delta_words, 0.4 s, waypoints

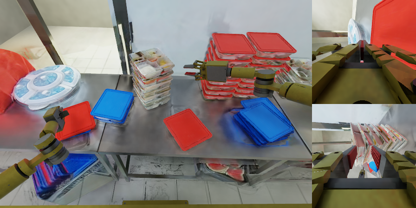R 170 486 662, -81 31 50, 27 95 -16, 34. L -532 647 519, -40 47 79, 22 88 -41, 0. Base. Head 0 49. Camera 810, 0 76 65, 100 0 0

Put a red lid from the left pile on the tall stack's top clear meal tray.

R right 0 open 1 L right 0 tipaway 0 B521500502 E500500
